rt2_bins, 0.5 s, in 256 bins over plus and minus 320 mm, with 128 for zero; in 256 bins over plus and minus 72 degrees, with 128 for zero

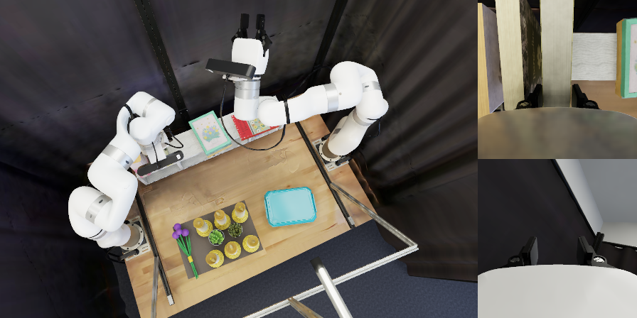R 299 -195 785, 65 -36 67, -73 -52 44, 49. L 230 240 325, 14 0 -99, 1 -100 0, 38. Camera -294 112 1481, 29 -13 -95, -41 -91 0

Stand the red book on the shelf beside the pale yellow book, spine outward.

0 128 128 128 128 128 128 110 112 128 139 128 128 128 146
